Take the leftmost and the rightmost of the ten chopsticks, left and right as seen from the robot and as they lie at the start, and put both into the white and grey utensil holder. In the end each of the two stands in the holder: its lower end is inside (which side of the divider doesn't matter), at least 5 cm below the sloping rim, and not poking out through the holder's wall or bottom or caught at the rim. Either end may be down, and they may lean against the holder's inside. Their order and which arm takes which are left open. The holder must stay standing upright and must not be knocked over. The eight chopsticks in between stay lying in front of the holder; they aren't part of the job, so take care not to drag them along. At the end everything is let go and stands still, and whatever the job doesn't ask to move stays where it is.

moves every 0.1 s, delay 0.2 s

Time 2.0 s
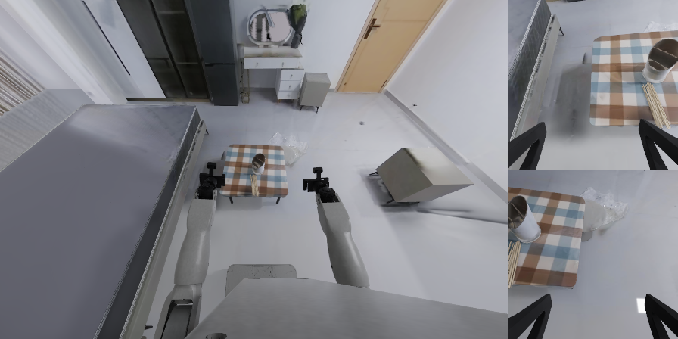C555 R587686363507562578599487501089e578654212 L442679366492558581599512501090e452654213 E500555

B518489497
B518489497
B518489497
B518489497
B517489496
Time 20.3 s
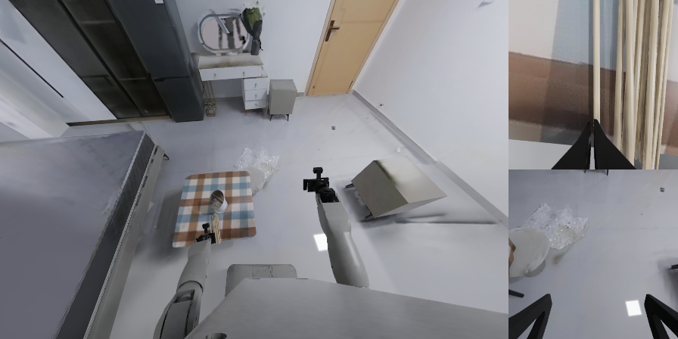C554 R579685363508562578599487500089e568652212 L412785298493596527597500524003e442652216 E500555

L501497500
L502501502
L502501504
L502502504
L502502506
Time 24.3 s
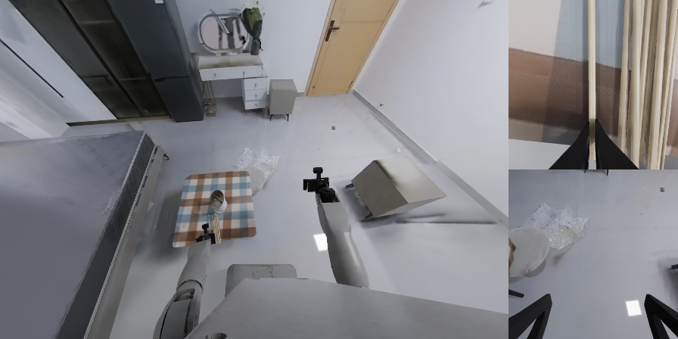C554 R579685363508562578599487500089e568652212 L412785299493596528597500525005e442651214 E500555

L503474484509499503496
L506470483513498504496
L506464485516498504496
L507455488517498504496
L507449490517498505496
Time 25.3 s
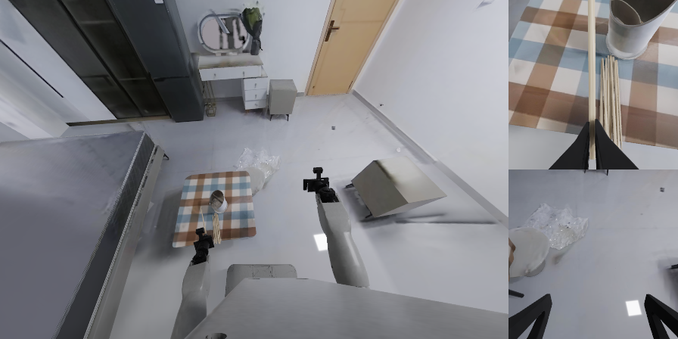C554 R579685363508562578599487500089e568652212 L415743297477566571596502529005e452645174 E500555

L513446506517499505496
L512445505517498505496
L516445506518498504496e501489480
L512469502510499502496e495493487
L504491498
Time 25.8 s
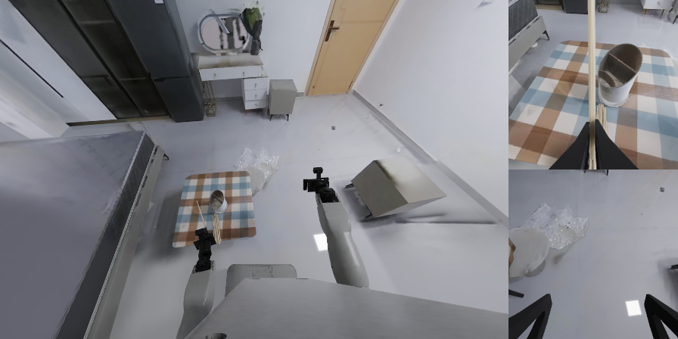C554 R579685363508562578599487500089e568652212 L423716302471538588595500531005e455640164 E500555

L491501496
L494500498
L499501498
L499501498
hold
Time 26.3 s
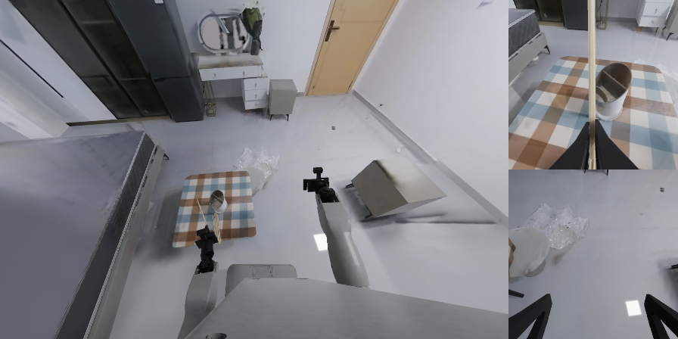C554 R579685363508562578599487500089e568652212 L424713303472535589595499530005e454639161 E500555

hold
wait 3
L500500500493508522496
L500500500486517543496
L501499501484523551496e452497498
L494499500490515534496
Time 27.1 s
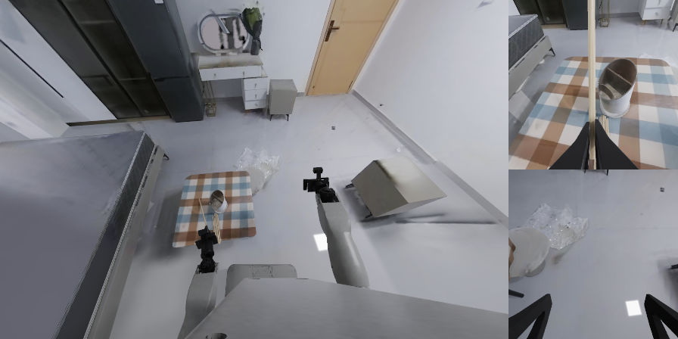C554 R579685363508562578599487500089e568652212 L425713302471536588594526520005e450638161 E500555

L493499500489515536496
L495500500485518545496
L504500502483523551496
L495498503485520547496
L491495506491513532496
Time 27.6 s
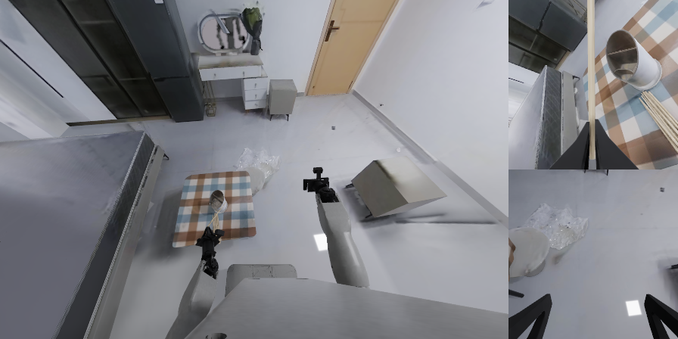C554 R579685363508562578599487500089e568652212 L426715300472537588550584480005e431636161 E500555

L493496507492513529496
L497498505493510523496
L503498504490516533496
L495497504486518545496
L495479520489518542496e446488534
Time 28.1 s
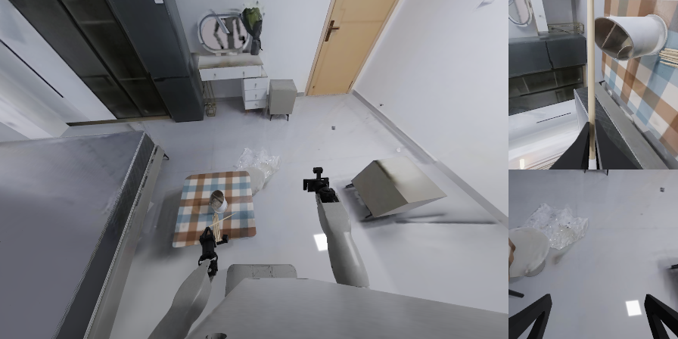C554 R579685363508562578599487500089e568652212 L425715300471538588496591459005e412633167 E500555

L490463534492514535496e455490533
L491449544496511528496e465492530
L496446548498510521496
L499452544497509518496
L500459540496508517496e483497527
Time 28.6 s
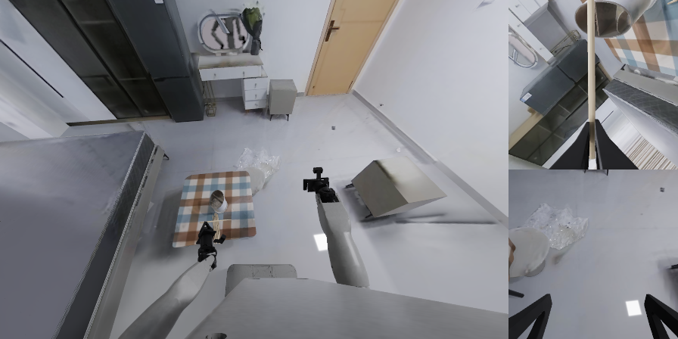C554 R579685363508562578599487500089e568652212 L423702311470536588443567453005e395630179 E500555

L500468541497508516496e492502526
L500478541497506513496
L501485535498505510496
L499490536498504511496
L495495538497504512496
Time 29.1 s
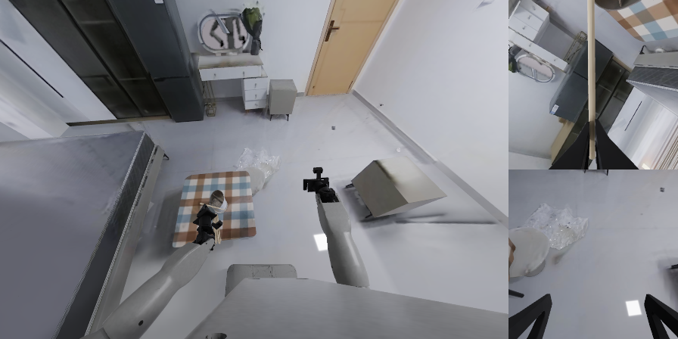C554 R579685363508562578599487500089e568652212 L424689329473536589423548457005e389629193 E500555

L498497541497504511496
L498493544499504511496
L498494544498504511496
L500496542497504511496
L499495542498504511496e500500540
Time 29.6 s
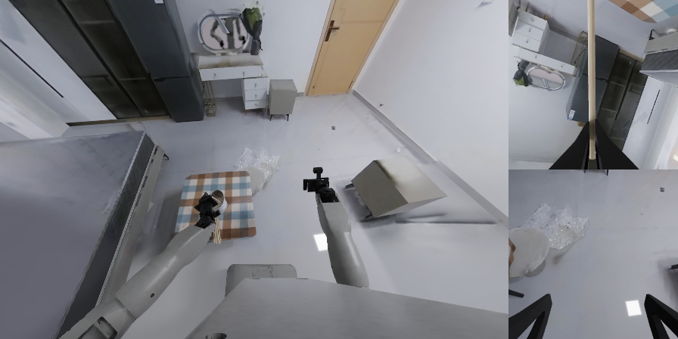C554 R579685363508562578599487500089e568652212 L422689346472536589412528461005e390632207 E500555

L499494544498504511496e499498542
L497493545498505511496
L493493544498505513496
L495495540497505514496
L500509530498503509496e503495535
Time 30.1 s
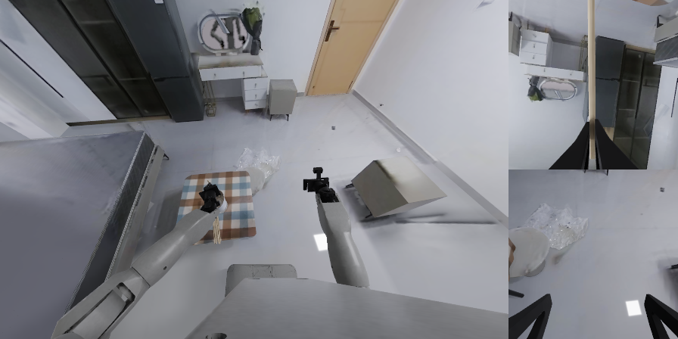C554 R579685363508562578599487500089e568652212 L422689364472536589406508467005e391633224 E500555

L503520522e507498531
L500529511
L497529505
L501534500
L505537497e512504513
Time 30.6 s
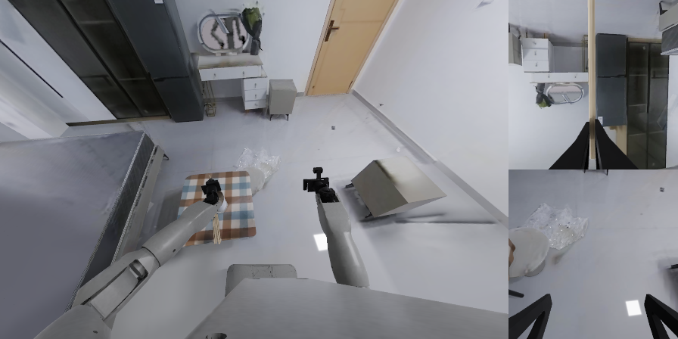C554 R579685363508562578599487500089e568652212 L421700372471536589405500469005e395633235 E500555

L505529498e507500515
L501524503
L496522507
L499528503
L505521500e512503511
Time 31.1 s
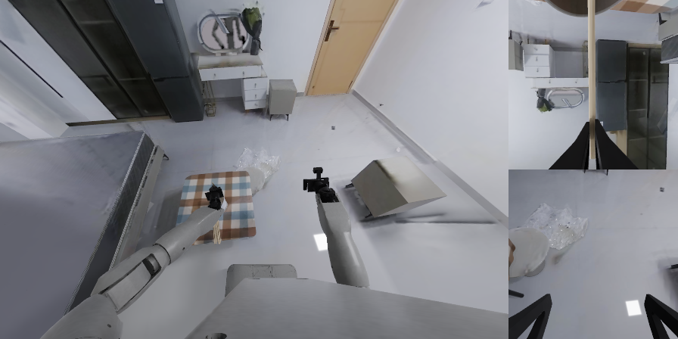C554 R579685363508562578599487500089e568652212 L421716370471536589405500469005e401635239 E500555

L507518499e509501512
L502513503
L496509507
L499510504
L502510502
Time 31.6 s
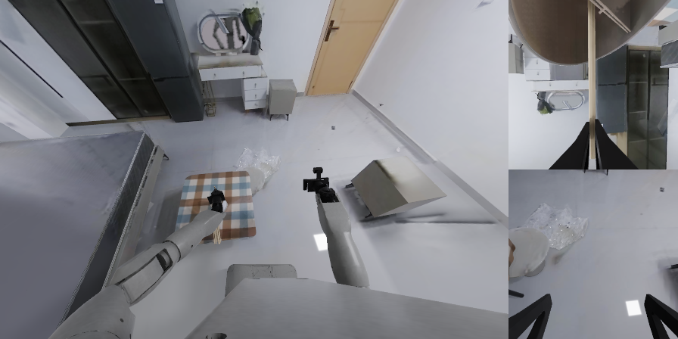C554 R579685363508562578599487500089e568652212 L422727368472536589405499470005e407638243 E500555

L504508502
L503505503e504499509
L501504503e503498509
L500502505
L497503505
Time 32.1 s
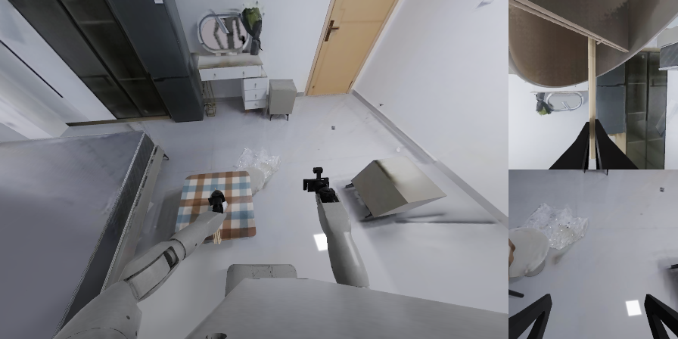C554 R579685363508562578599487500089e568652212 L424733367472537589405500470005e411639244 E500555

L499501504
L502499504
L502497504
L502497504
L501497504
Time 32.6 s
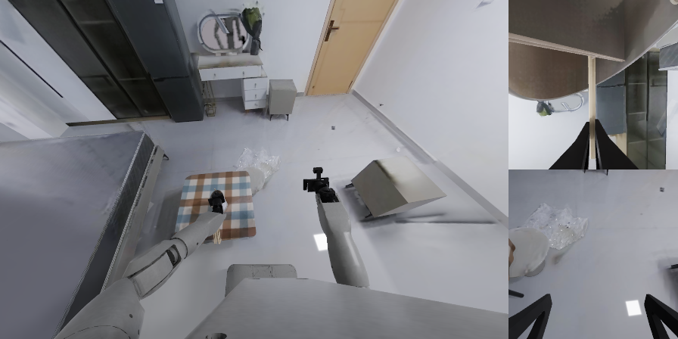C554 R579685363508562578599487500089e568652212 L423734367471536589405499470005e412639246 E500555

L501497504
L501497503
L501498502
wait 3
L500500500500500500521
L500500500500500500521
L500500500500500500516
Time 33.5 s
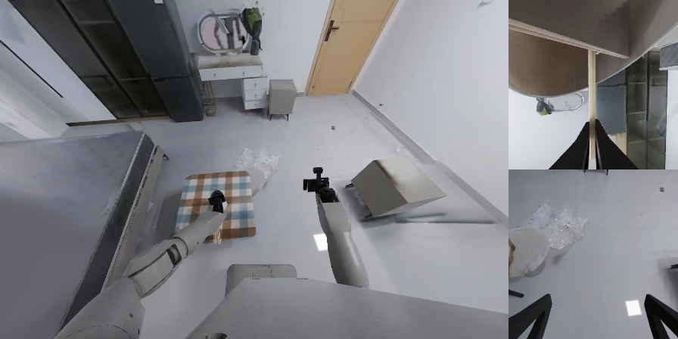C554 R579685363508562578599487500089e568652212 L423734368471536589405499470008e412639246 E500555

hold
hold
hold
hold
hold
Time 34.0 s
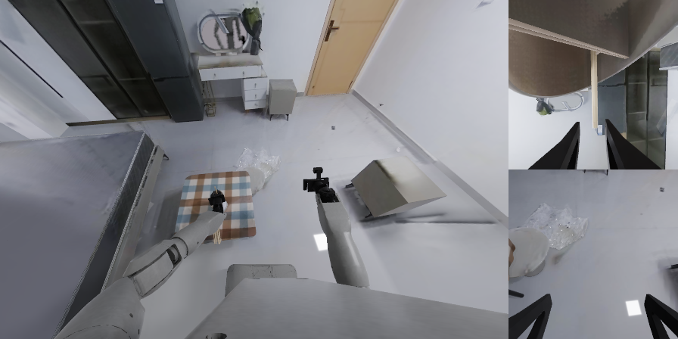C554 R579685363508562578599487500089e568652212 L423734368471536589405499470024e411639245 E500555

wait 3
L504495487501499497500
L508490473502498495500
L511492469501499495500
L504499462500498494500
L503498460501496491500
L504498467502497492500
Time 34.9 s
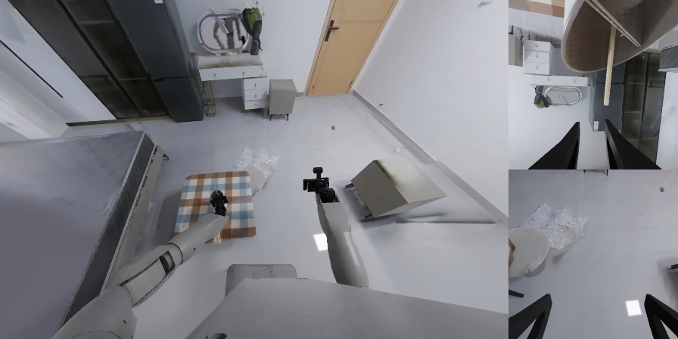C554 R579685363508562578599487500089e568652212 L428729360472535589406508467024e406638239 E500555

L507499468502497492500
L507497465502495490500
L510495462503495489500
L510499458502496489500
L509499457502496489500
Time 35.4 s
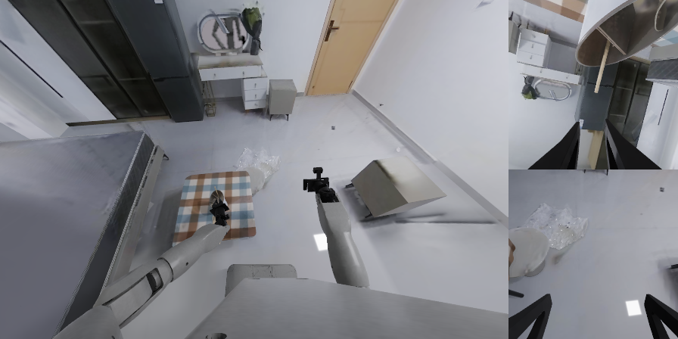C554 R579685363508562578599487500089e568652212 L433724346472534590412527462024e401638227 E500555

L508498457502496489500e499502458
L505499472501498494500e505504466
L502503482506490476489e520511463
L506506489513484457489
L504506490516477445494e555522451
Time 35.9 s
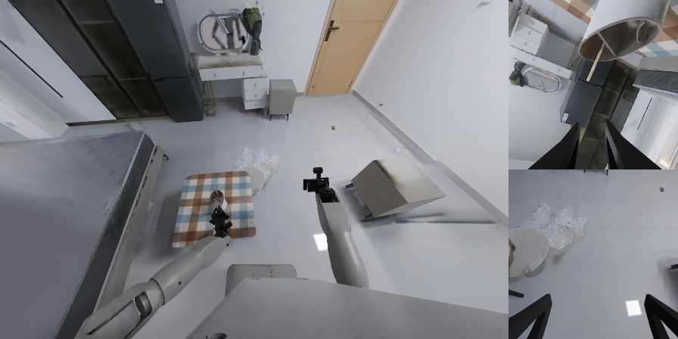C554 R579685363508562578599487500089e568652212 L434722334472535590422547458020e402640212 E500555

L505506490518475441500e569523447
L503509486519472434500e580521448
L504508485521471431500e581517454
L502507485517476446500e564512465
L498504487519473442500e564509471
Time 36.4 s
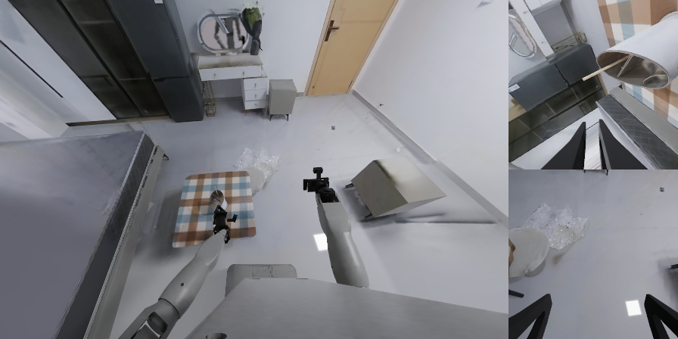C554 R579685363508562578599487500089e568652212 L436723335474537589486590459013e421646199 E500555

L499504488519472439500e565507477
L503504490520473437500e565505483
L506503492521473436500e563503489
L506512486510477452500e547500491
L506522479497483470500e531499492
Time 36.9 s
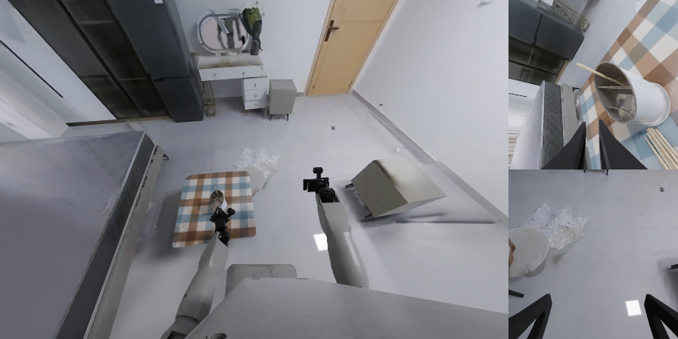C554 R579685363508562578599487500089e568652212 L434724333472536589572569494013e443649190 E500555

L506528476488491484500
L503528477487494489500
L498526478488492489500
L499525479487493489500
L502526478487493488500e499500499
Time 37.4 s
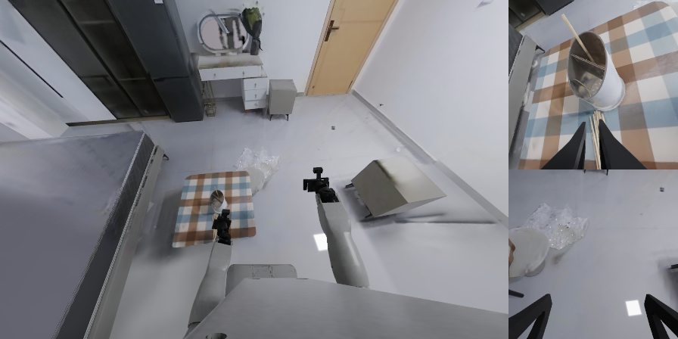C554 R579685363508562578599487500089e568652212 L435736323470558576592540506013e455649188 E500555

L504526478487493488500e496500501
L501526479487494489500
L498525481488494489500
L497524483488492489500
L500522485487493489500
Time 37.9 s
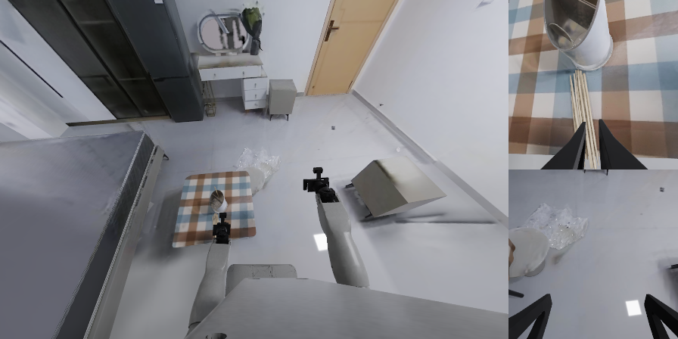C554 R579685363508562578599487500089e568652212 L435748313477579556597521510013e456650190 E500555

L506521487487493488500e495503513
L505520489488493488500e492503514
L500519490488494489500
L493518490488493490500
L495524490493495494500
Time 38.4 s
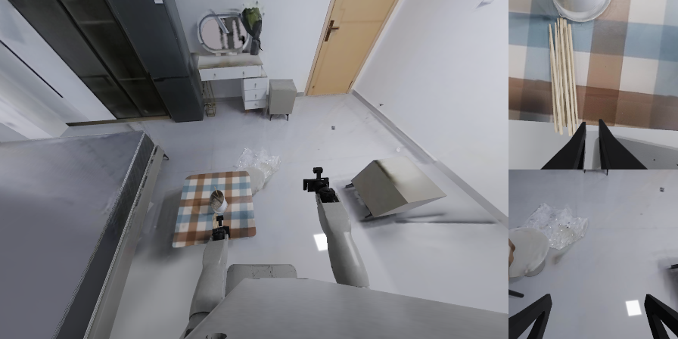C554 R579685363508562578599487500089e568652212 L437759305489594534598504520013e456651195 E500555

L500531490498499498500
L502529488e489501507
L501527490e488501510
L498524496
L492520502
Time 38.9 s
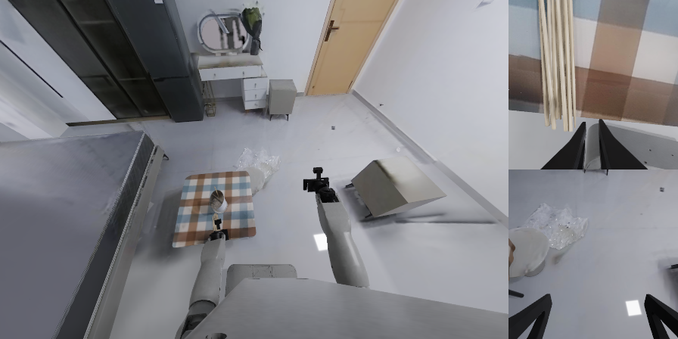C554 R579685363508562578599487500089e568652212 L438772299495596527597499524013e454652202 E500555

L495515503
L498512502
L498507501
L498506500
L498507500
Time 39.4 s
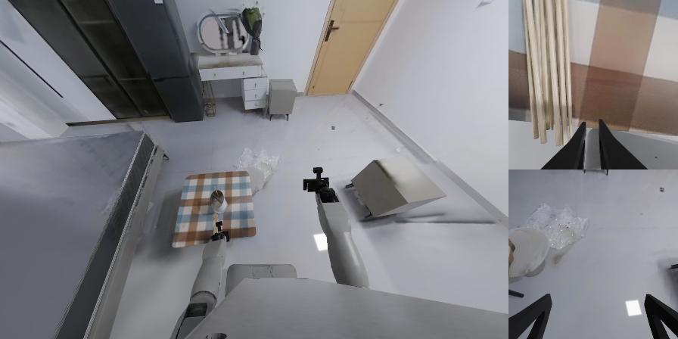C554 R579685363508562578599487500089e568652212 L436780300493596527597500525013e453652208 E500555

L498505500
L498504500e492500503
L498504500e492500503
L496505500
L495505500
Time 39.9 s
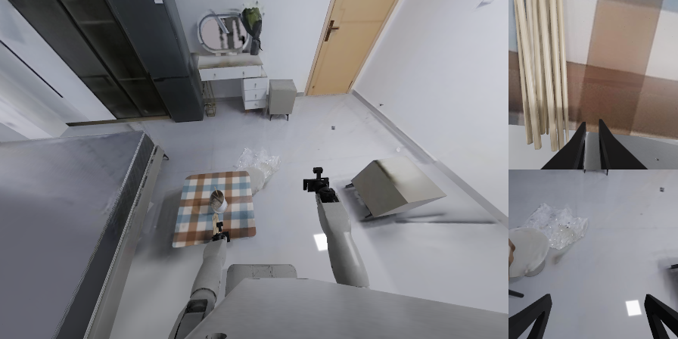C554 R579685363508562578599487500089e568652212 L437782300494596527597499524013e452652210 E500555

L497504501
L497504500
L498503501
L497501500
L497500500
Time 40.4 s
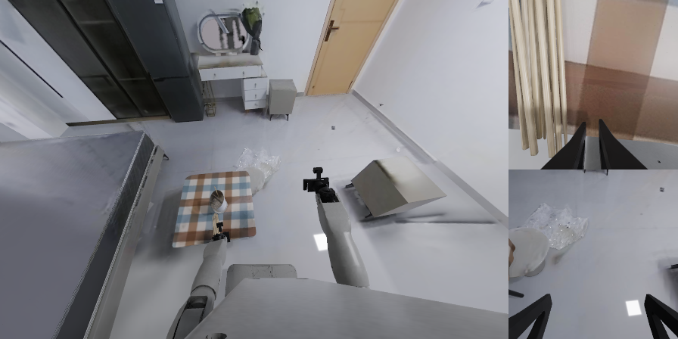C554 R579685363508562578599487500089e568652212 L436784300493596527597500524013e451652212 E500555

L498500500
L498500499
L498500500
hold
hold
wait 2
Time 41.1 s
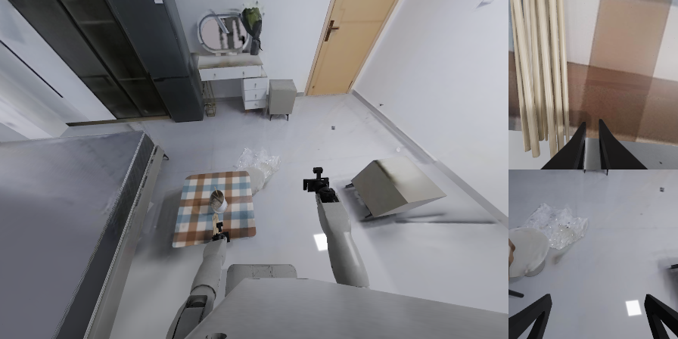C554 R579685363508562578599487500089e568652212 L436784300493596527597500524013e451652212 E500555

hold
L500500500500500500537
L500500500500500500537
L500500500500500500524
L500500500500500500506
hold
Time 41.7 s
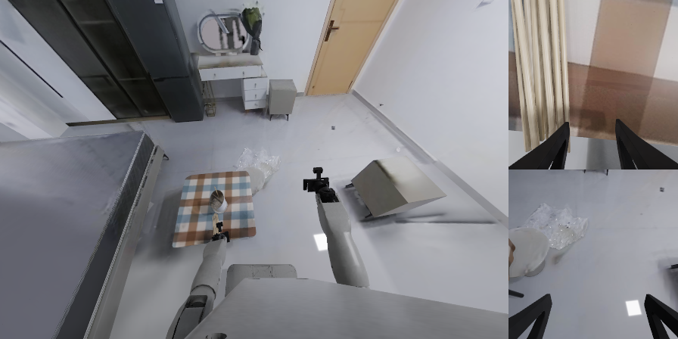C554 R579685363508562578599487500089e568652212 L436784300493596527597500524049e451652213 E500555

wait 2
L500501500
L500503500
L500504500
L500504501
L500503502
L500503502
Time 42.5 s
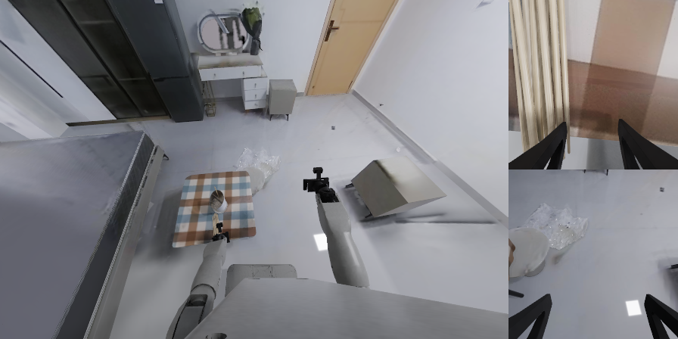C554 R579685363508562578599487500089e568652212 L436786300493596527597500524049e451652213 E500555

L500503500
L500502500
L500501499499500499461
L501501498499500499461
L502502498500500499474
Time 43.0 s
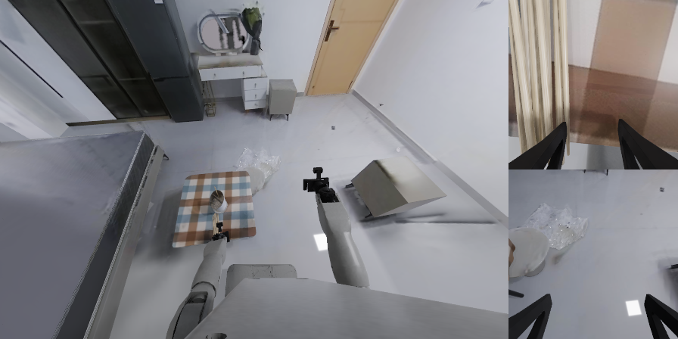C554 R579685363508562578599487500089e568652212 L435786301492596527597501524037e450652215 E500555

L503502498500500499494
L504501498
L503501498
L502501498
L503501499
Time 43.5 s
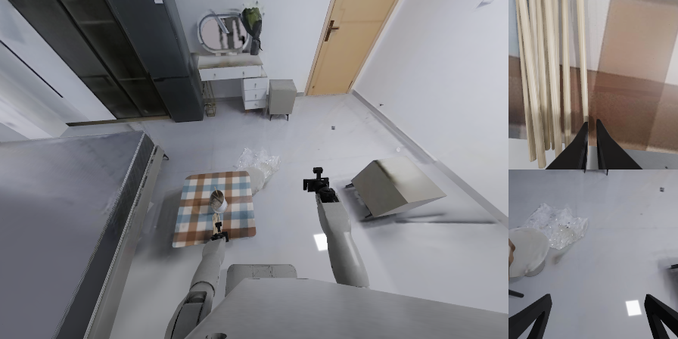C554 R579685363508562578599487500089e568652212 L434786301492596528597501524009e450652215 E500555

L502500499
L502499500
L502499500
L502499500
L501498499
L500498499
L498493498
L497488500
L496491500
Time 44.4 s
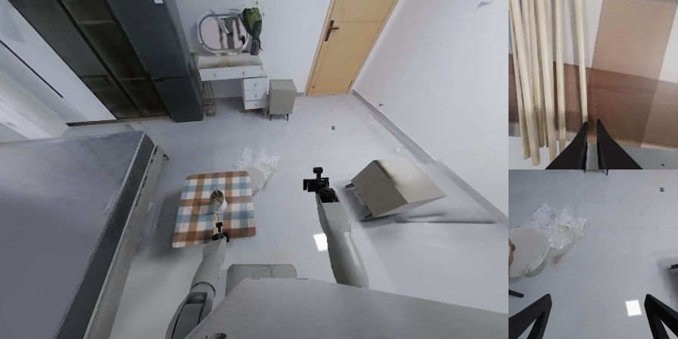C554 R579685363508562578599487500089e568652212 L435785300494596527597499524009e450652214 E500555

L495497500
L494500502
L494501502
L494502502
L494501505e493500505
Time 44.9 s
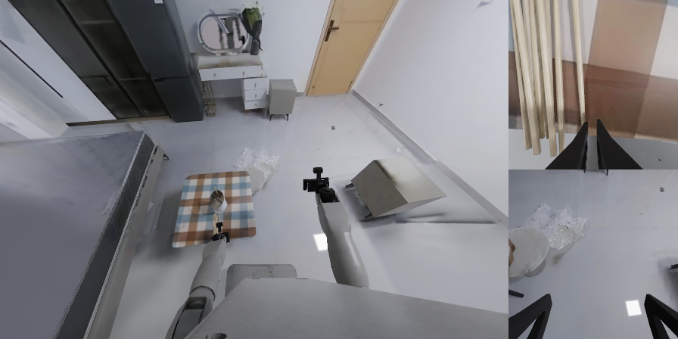C554 R579685363508562578599487500089e568652212 L436784299494596526597499523009e450652211 E500555

L494499507
L493498506
L489497505
L489497504
L490497504
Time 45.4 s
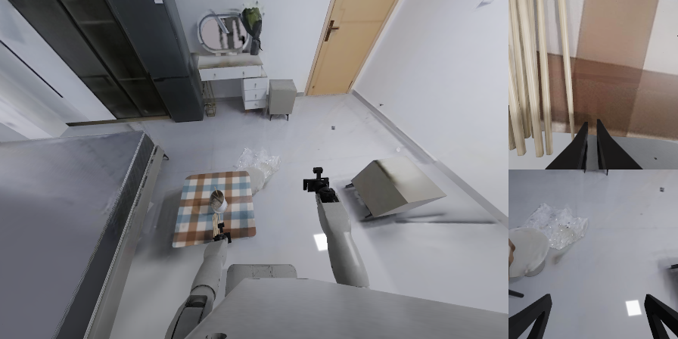C554 R579685363508562578599487500089e568652212 L439785299496596527597498523009e450652212 E500555

L490498504
L492498503
L495498503
L499499502
hold
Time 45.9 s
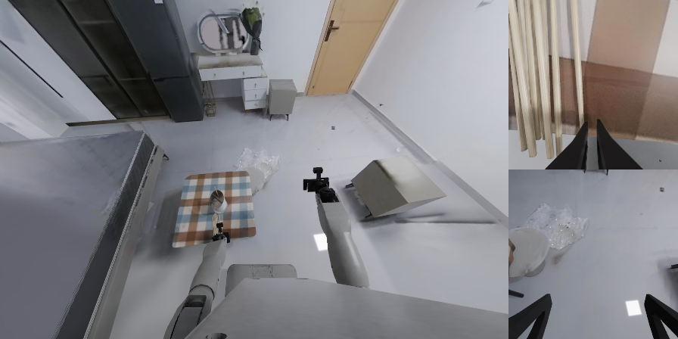C554 R579685363508562578599487500089e568652212 L436785299494596527597499524009e449652212 E500555

hold
L500500501500500500521
L500500501500500500521
L500500501500500500512
hold
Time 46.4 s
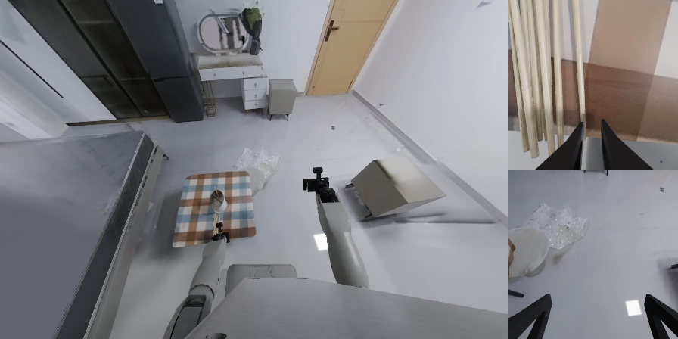C554 R579685363508562578599487500089e568652212 L436785300494596527597499524028e449652213 E500555

hold
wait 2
L500502500
L500503501
L500504501
L500504502
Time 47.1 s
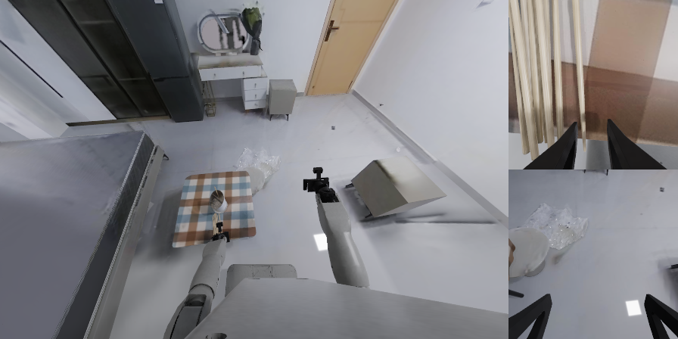C554 R579685363508562578599487500089e568652212 L436785300494596527597500524029e449652213 E500555

L501504501
L501503500
L501502500
hold
L501501499500500500472
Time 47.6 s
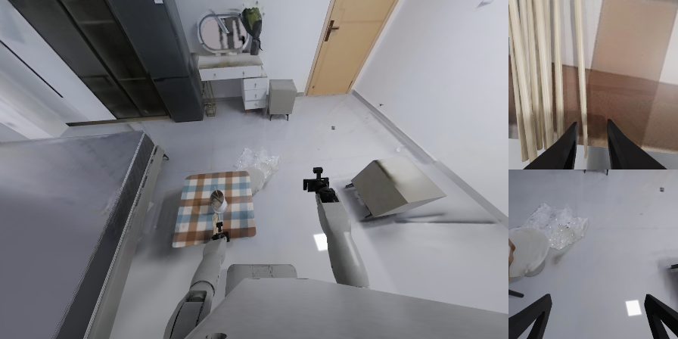C554 R579685363508562578599487500089e568652212 L435787301493596527597500524029e449652215 E500555

L501501499500500500472
L501500499500500500485
hold
hold
hold
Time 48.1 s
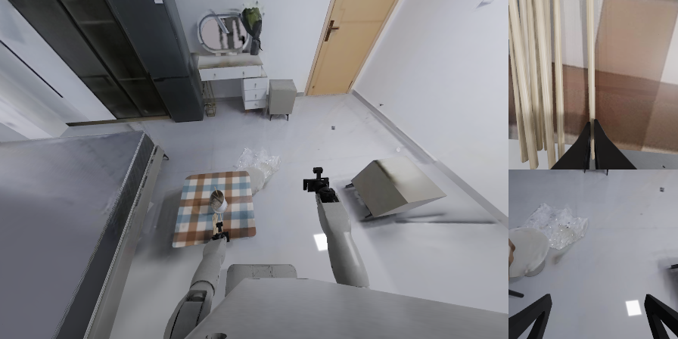C554 R579685363508562578599487500089e568652212 L435787301493596527597500524004e449652214 E500555

L503492491501500500497
L504483483503500501497
L505477478505500502497
L504477473505499502497
L505471477511499503497
L504464484517499504497
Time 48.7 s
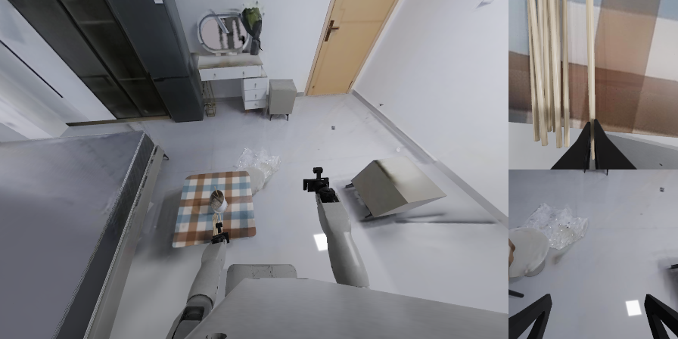C554 R579685363508562578599487500089e568652212 L436778296491594534597501524004e450651200 E500555

L504453487519498505497
L503447486518498505497
L502447493518498505497e499484452
L501450499518498505497e497486463
L501451507518499505497
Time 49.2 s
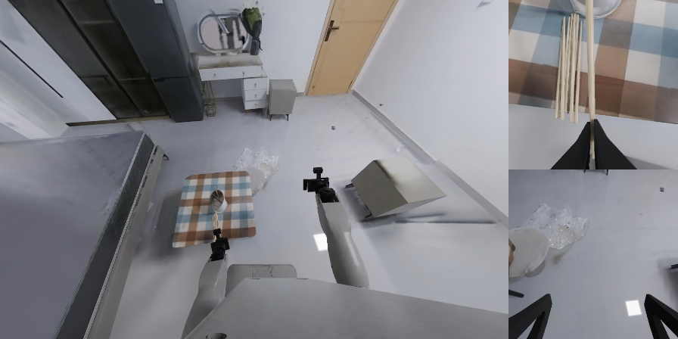C554 R579685363508562578599487500089e568652212 L437754293482577561596501528004e452646176 E500555

L498448511519499505497
L498445514519499506497
L498444514518499505497
L498443515518498505497
L499442516518498505497
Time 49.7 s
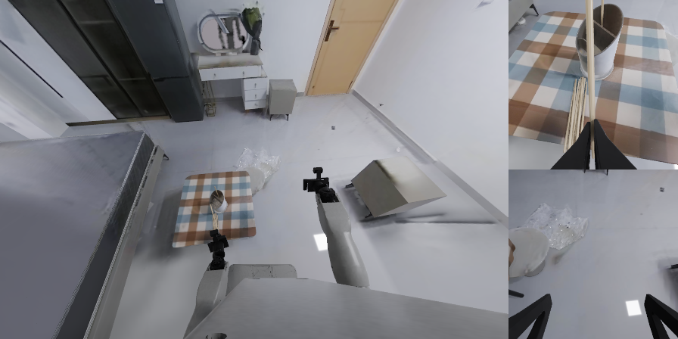C554 R579685363508562578599487500089e568652212 L436728300474551582596500529004e451641165 E500555

L500466509510499503497e494497494
L502489501503500500497e493498497
L502501498
L497502497
L497502498
